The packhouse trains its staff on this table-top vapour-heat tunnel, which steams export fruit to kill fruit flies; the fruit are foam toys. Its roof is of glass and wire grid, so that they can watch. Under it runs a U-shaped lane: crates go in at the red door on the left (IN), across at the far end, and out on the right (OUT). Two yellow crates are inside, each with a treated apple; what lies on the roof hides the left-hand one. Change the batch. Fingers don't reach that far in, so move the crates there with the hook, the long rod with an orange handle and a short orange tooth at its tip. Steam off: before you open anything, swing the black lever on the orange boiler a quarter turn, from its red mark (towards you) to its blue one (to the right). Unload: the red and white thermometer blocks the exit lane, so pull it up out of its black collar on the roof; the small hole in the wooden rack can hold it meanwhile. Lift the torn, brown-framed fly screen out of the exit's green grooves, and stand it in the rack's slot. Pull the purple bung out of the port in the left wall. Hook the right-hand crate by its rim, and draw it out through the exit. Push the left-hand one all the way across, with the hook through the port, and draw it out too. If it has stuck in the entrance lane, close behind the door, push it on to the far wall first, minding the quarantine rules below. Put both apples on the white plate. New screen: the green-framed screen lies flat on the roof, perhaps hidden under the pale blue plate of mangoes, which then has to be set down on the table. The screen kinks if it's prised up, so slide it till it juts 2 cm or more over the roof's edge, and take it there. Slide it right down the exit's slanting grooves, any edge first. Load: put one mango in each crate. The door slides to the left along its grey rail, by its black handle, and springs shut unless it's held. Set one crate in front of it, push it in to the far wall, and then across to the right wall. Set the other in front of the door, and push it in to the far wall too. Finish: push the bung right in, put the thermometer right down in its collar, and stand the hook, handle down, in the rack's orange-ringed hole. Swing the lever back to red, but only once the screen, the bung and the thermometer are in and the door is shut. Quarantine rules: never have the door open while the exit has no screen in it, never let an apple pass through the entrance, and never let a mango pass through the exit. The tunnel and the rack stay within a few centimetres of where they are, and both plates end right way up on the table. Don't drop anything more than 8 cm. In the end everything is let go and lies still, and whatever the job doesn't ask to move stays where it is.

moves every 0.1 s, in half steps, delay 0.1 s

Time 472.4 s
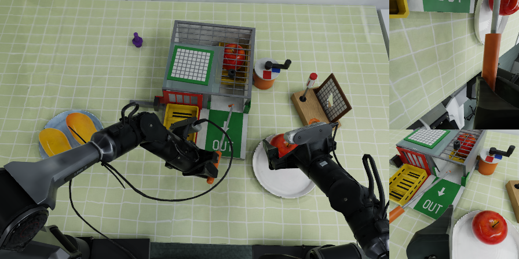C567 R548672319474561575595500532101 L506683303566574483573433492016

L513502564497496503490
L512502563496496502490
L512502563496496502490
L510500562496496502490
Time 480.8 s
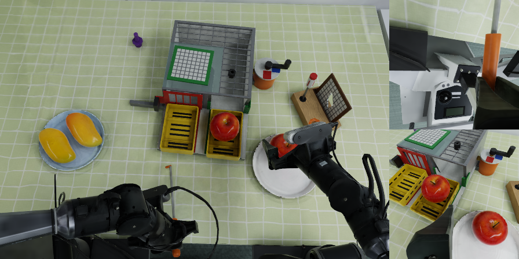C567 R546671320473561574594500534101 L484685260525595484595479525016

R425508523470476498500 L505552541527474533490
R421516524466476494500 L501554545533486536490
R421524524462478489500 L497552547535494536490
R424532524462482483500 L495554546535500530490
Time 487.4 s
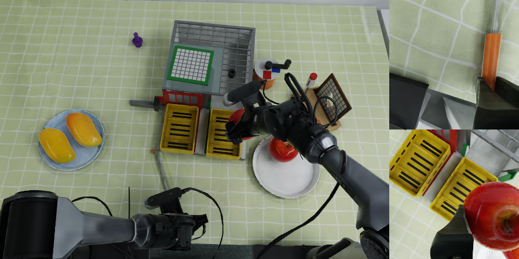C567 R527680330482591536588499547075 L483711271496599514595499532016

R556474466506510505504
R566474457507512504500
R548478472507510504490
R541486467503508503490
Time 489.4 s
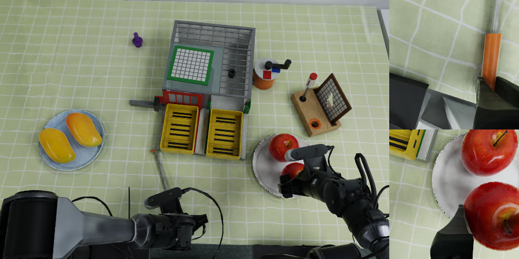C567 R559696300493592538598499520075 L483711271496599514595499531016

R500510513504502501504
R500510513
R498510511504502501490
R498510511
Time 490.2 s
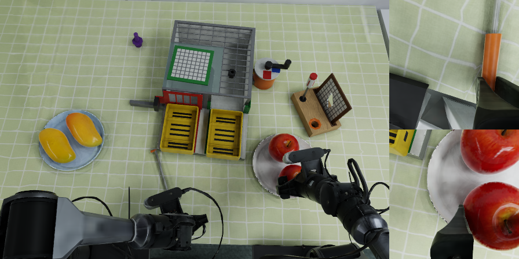C567 R559702301493592538598499519075 L483711271496599514595499531016

R499496510503502500504
R501496508
R499496507502500501490
R499496507
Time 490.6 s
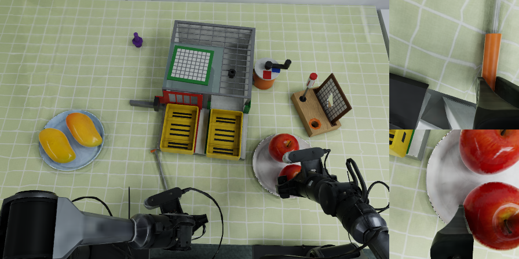C567 R559702301494592539598499519075 L483711271496599514595499531016

R499496507502498501504
R499496507
R499496507502500501490
R499496507
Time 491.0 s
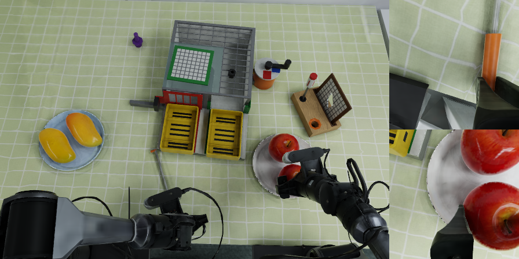C567 R559702301493592539598499520075 L483711271496599514595499531016

R500496506503502500504
hold
R499498502500500500490
hold
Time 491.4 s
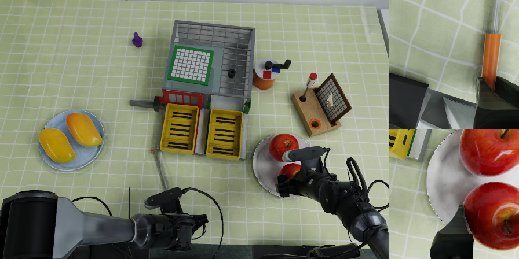C567 R559702302493592539598500519075 L483711271496599514595499531016

R500500500500498500504
hold
R500500497498500499490
hold
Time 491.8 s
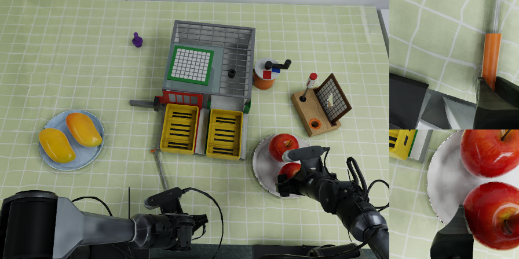C567 R559701302493592539598499520075 L483711271496599514595499531016

R500500497500502500504
hold
R501500498500498500490
L500500500500500500525
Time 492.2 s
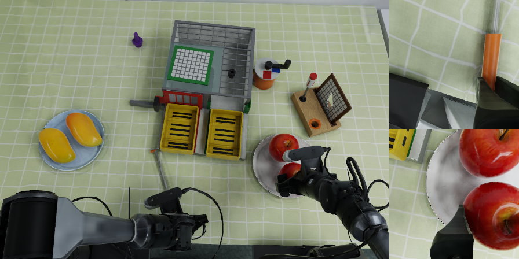C567 R559701302493592539598499519075 L483711271496599514595499531016

R498500499500498500504 L500500500500500500525
L502498501500500500518
R501500498500502500490 L507492501
L508492499
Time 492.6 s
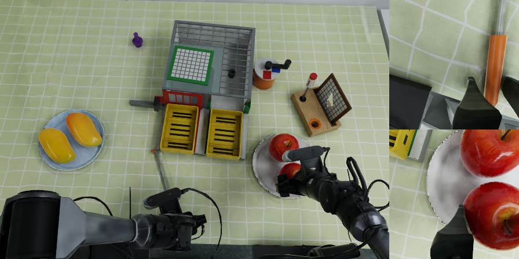C567 R559701302493592539598499520075 L482712272494599515595501531039

R498500499500500500504 L508492499
L508494499
R500500500500500500490 L506464500
L504436498
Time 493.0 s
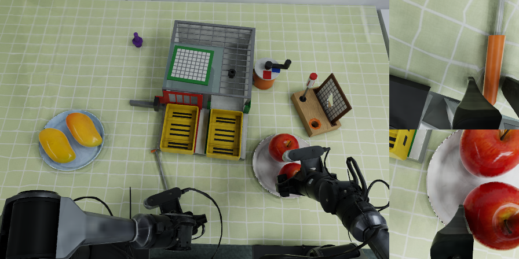C567 R559701302493592539598499519075 L483711272495599515595500531039

R501500498500500500504 L514422512501508493500
L525424524502518489500
R500502500500500500490 L521446521502518489500
L529470530505524485500
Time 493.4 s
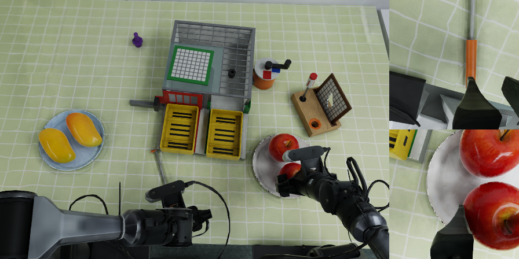C567 R559701302493592539598499519075 L487699275503599517597493525039

R500502500500500500504 L541488541508530481500
L554492551512538476500
R500502500500500500490 L562490556516542472500
L557490559519542474500
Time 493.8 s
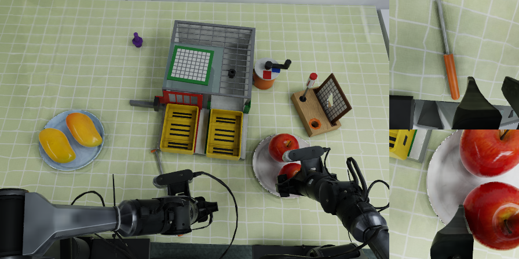C567 R559701302493592539598499519075 L494698282516597519598482508039

R500500500500500500504 L551490560520542477500
L544492559523544480491
R499500502500500500490 L540494558526544482491
L531496559527542487495
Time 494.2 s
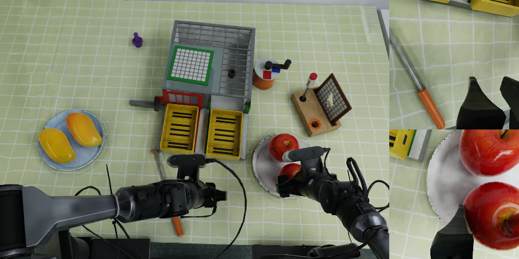C567 R559701302493592539598499519075 L502696293534591525594470484031

R502500501500500500504 L527498560529542488500
L522498561532542490500
R500500500500500500490 L518498562533540492500
L510496562535538493500
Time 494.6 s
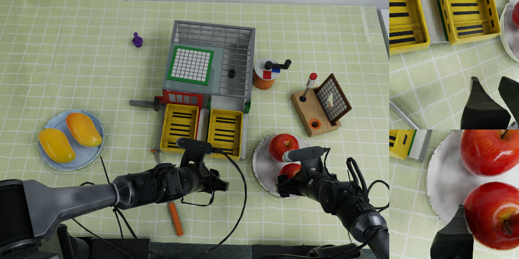C567 R559701302493592539598499519075 L505695303544585530587468463031

R500500500500500500504 L503496564536538494500
L495496564539536497500
R500500500500500500490 L488498566540534500500
L480498567540530500500
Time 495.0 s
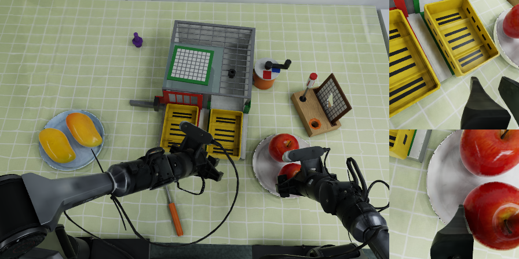C567 R559701302493592539598499519075 L504694316553576538576477439031

R500500500500500500504 L474496570543530502500
L465494568544528504500
R500500500500500500490 L460494566544526507500
R500500500500500500521 L454492563546522508500
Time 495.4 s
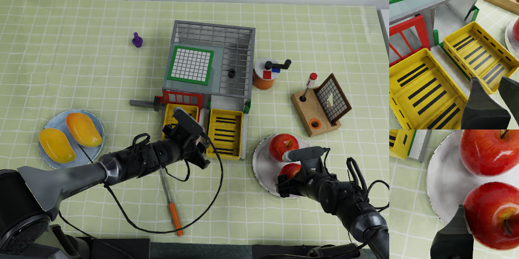C567 R559701302493592539598499519075 L498693328558567547566496425031

R500500500500500500521 L448490561548520509500
R500500500500500500512 L466494539533512505500
R500472500 L462490538532510506500
R500444500 L454488542536510507500
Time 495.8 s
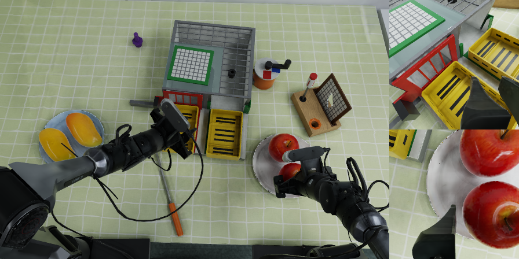C567 R559701302493592539598499520095 L490691337559559555559515421031

R500422513500502500500 L447488544538510508500
R500414521501506498500 L452486538538510511500
R501420527501508498500 L461488530533510510500
R496434541503510497500 L465490525531508510500
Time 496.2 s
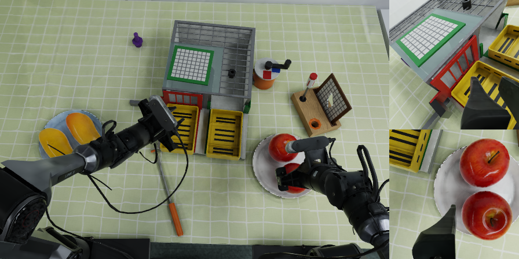C567 R558688306494591540598499518095 L481689344558550564554535423031

R490448557504510495500 L466490524531508510500
R487458570505512494500 L468490522529508512500
R494474550502510494500 L477492515522506508500
R488478551503510497500 L481494513521508510500
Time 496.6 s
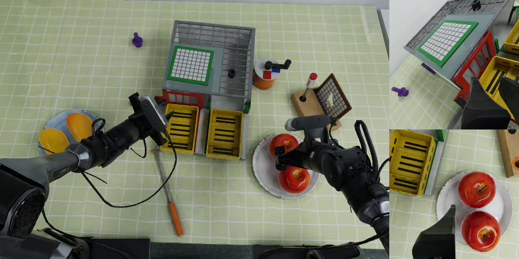C567 R556681316498590544599497512095 L475687349557544569549550428031

R482476558505512497500 L480494514522508511500
R477472573507514498500 L474494518526508512500
R486478554505512497500 L482496511519506508500
R480478554507510498500 L485494511519506508500
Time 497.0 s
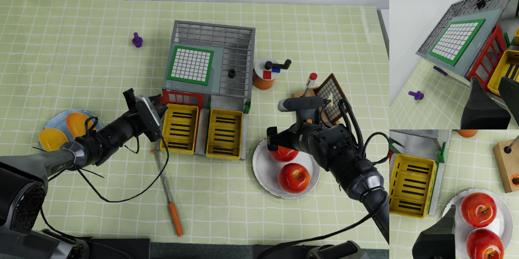C567 R552677326501588547600495507095 L471685352557539572543561433031

R473478559508510499500 L485494511521508510500
R467476569511512499500 L481494516525510514500
R477480551508510499500 L487496510518508510500
R474480552510510501460 L489498509519508511500
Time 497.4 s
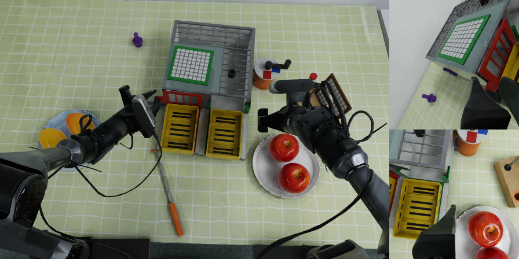C567 R547675336503586551600495501095 L468684354557535574535571439031

R466478558511508502460 L491496511521508513500
R458476567514510502471 L488496514525508514500
R468480549510508501491 L494496510519506508500
R465480549511508502500 L495496512521508510500
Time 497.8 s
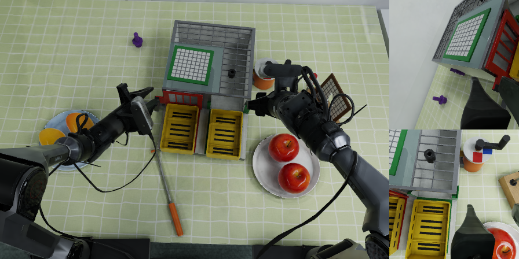C567 R540672345505583556600496497051 L466684356558531576528580446031

R457478553513508503500 L494494513521508513500
R449476562516510506500 L491494516524510515500
R464482545513508503500 L495492515519508511500
R461484543513508503500 L498492514521508510500
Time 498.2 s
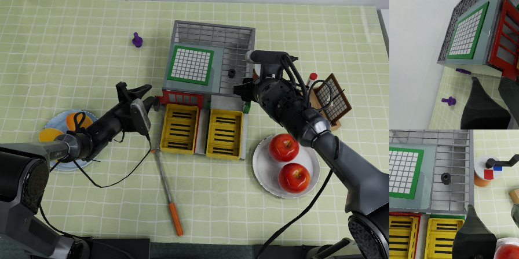C567 R533670354505579561600499493051 L465684358559529576518586453031

R451484548515508505500 L497492516524508512500
R441482557516508509500 L496494517527510515500
R458484540512506505500 L498494514521508510500
R455490538513508506500 L498494514519508511500
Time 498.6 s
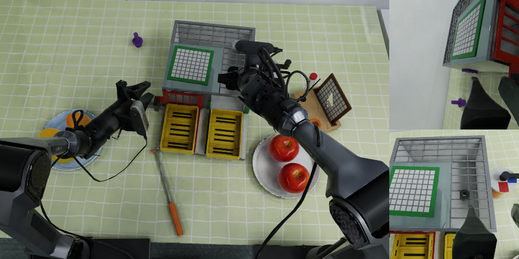C567 R524669361504575566599503490051 L464684361560525576509592462031

R446494541512510508500 L498494514521508513500
R437498546515510510500 L496496517527510515500
R454496532510508506500 L500496513521508510500
R459500526510508506500 L499494510519506508500
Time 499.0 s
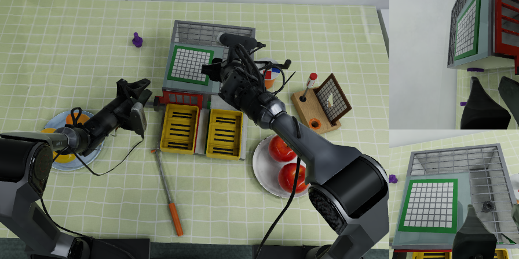C567 R514670368503571570599509487051 L463684363561522576500596472031

R461500524509508505500 L499494510516506509500
R464502524509508505500 L498496511516506509500
R467502520507508504500 L499496510515506507500
R476500516507506504500 L499496507513504506500
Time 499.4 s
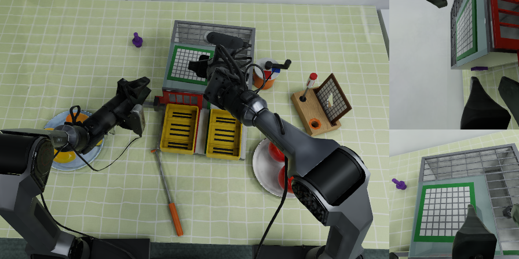C567 R507672371503568573598513485051 L462684364562520576494598479031

R488494511506506502500 L500496506510502503500
R491494508504504501500 L500496506510502501500
R492494509504504501500 L500494506508502499500
R489494509504504501500 L500494506507502501500
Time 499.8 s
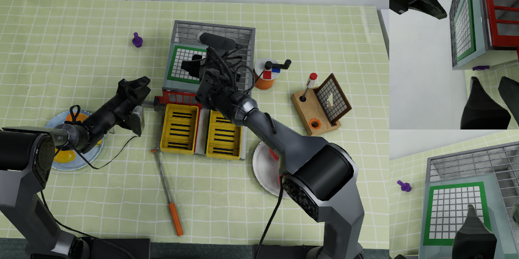C567 R504674372502567574597515484051 L462684365563519576491598483031

R489496509504506501500 L500494506509502502500
R491496508504506501500 L500496506509502502500
R491496508504504501500 L499496504509502502500
R496494505 L500496503506502500500
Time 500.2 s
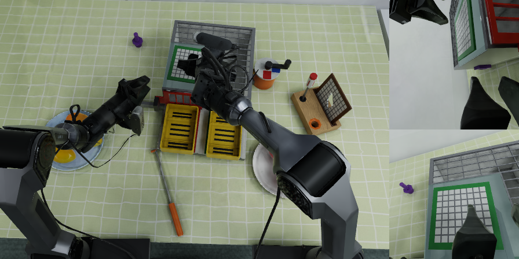C567 R501675373502567575597517482051 L462684365563518576488598486031

R502490504 L502494501
R505488504 L502494501
R505488504 L502494501
R505488504 L502496501
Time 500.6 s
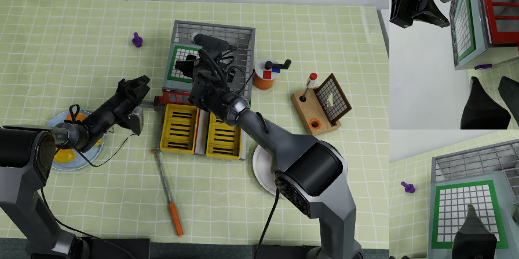C567 R500675373502567575597517483051 L462684366563517576488599488031

R505488504
R506490502
R504494501
R503496500
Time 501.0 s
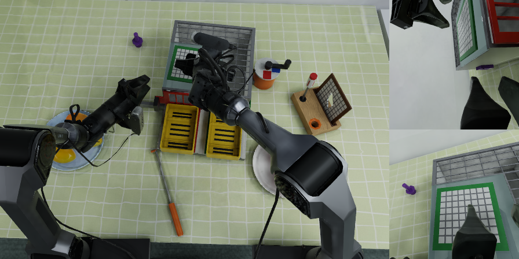C567 R500674374502566575597517483051 L462684366564516575489599488031

R503496500
hold
hold
hold
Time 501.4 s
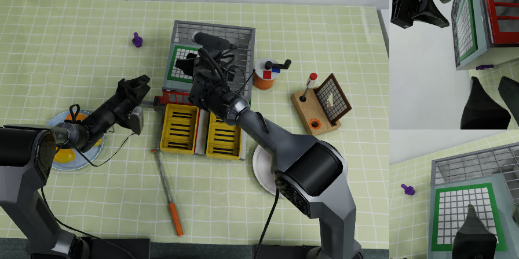C567 R501674374503566575597517482051 L462684366564516575489599488031

hold
R500518500
R501542498
R501556498
R497564497
R496550499
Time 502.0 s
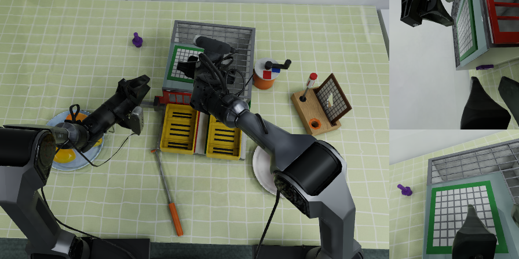C567 R502679374504565576597517481051 L462684366564516575489599488031

R494532498
R494520498
R495516496
R480514502
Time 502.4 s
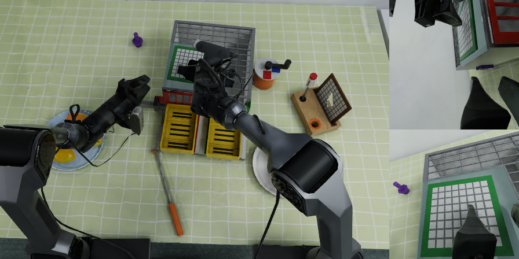C567 R502681374504565576597517481051 L462684366564516575489599488031

R465514507
R469512508
R469512505
R472512505
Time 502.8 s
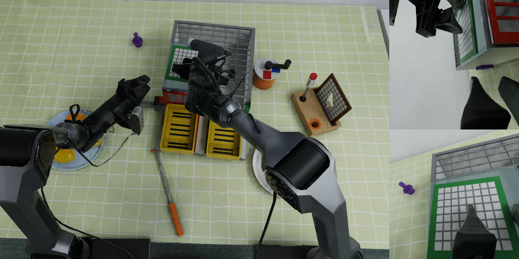C567 R497681376502564577597518482051 L462684366564516575489599488031

R472512505
R475512502
R479512500
R482512500
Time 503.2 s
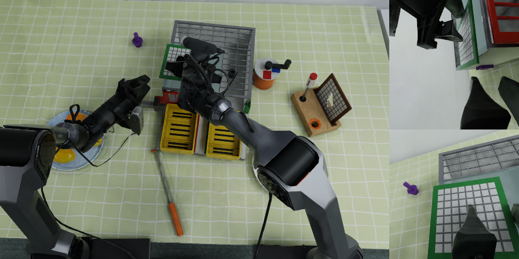C567 R493681377503564577597518482051 L462684366564516575489599488031

R482512500
R480512502
R480512502
R486512498
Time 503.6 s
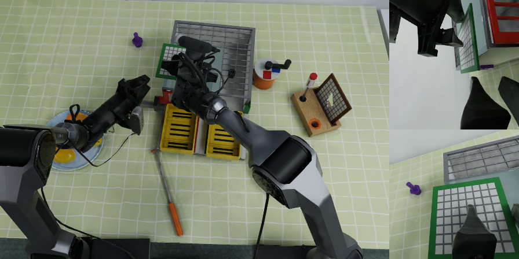C567 R491681378503564577597518481051 L462684366564516575489599488031

R493512496
R495512496
R495512496
R495512496
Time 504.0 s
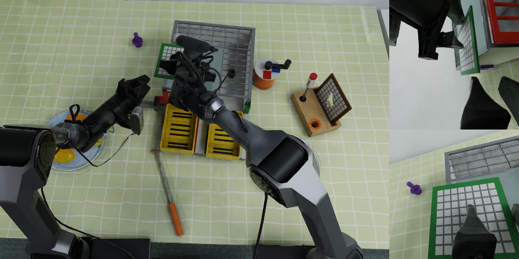C567 R490681379503564576597517481051 L462684366564516575489599488031

R497512497
R497510497
R497510497
R497510497
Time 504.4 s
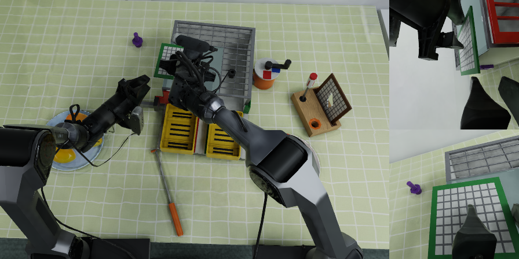C567 R490681379503565576597517481051 L462684366564516575489599488031

R498510496
R498508496
R497508497
R497508497
R498508496
R500508497
R498506499
R497506497
R507488492
R515470489500502500500
R516454466499502502500
R517436449497502503500
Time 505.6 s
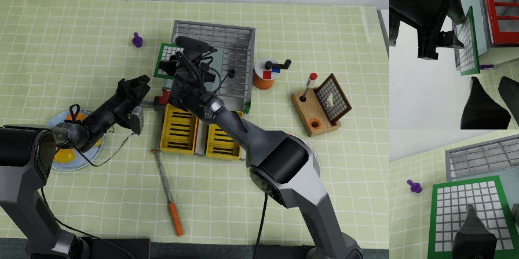C567 R490681376503566575597517482051 L462684366564516575489599488031

R516432456
R508432451498500506500
R497436442495498506500
R492442433492498506500
